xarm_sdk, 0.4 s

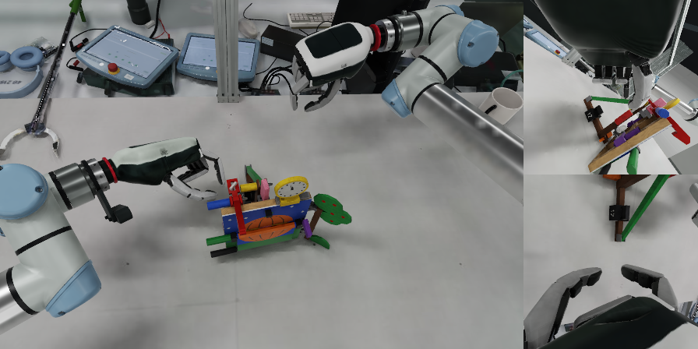R 721 -157 225, -22 38 -90, -15 90 42, 26, tips 25 109 203, 29 148 205, 11 102 144, -14 105 142, -31 108 141. L 540 33 178, -39 -78 -49, 89 -45 1, 24, tips -29 101 209, -31 139 211, -15 98 148, 10 103 143, 26 109 141. Camera 189 -13 804, 52 -6 -85, -5 -100 4
right.set_servo_cartesian([720.9, -156.7, 225.2, 155.1, -7.8, -166.8])
right.set_gripper_position(240)
right.move_thumb(25.2, 108.7, 203.3)
right.move_index(29.4, 147.6, 205.2)
right.move_middle(11.0, 102.3, 144.2)
right.move_ring(-14.0, 104.6, 142.2)
right.move_little(-31.4, 107.9, 141.2)
left.set_servo_cartesian([540.1, 33.0, 177.7, 179.3, 60.8, 62.6])
left.set_gripper_position(214)
left.move_thumb(-28.8, 101.1, 209.5)
left.move_index(-31.3, 138.9, 211.2)
left.move_middle(-14.5, 97.9, 148.0)
left.move_ring(9.8, 103.3, 143.4)
left.move_little(26.4, 108.6, 140.6)

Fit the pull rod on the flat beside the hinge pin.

right.set_servo_cartesian([721.1, -156.8, 225.4, 155.1, -7.8, -166.8])
right.set_gripper_position(276)
right.move_thumb(25.1, 109.2, 203.0)
right.move_index(29.4, 147.2, 205.1)
right.move_ring(-14.0, 104.6, 142.1)
left.set_servo_cartesian([539.4, 34.9, 167.4, 179.5, 59.9, 63.1])
left.set_gripper_position(276)
left.move_thumb(-28.6, 101.8, 209.1)
left.move_index(-31.2, 138.1, 210.9)
left.move_middle(-14.5, 97.9, 147.9)
left.move_ring(9.7, 103.3, 143.1)
left.move_little(26.4, 108.6, 140.5)
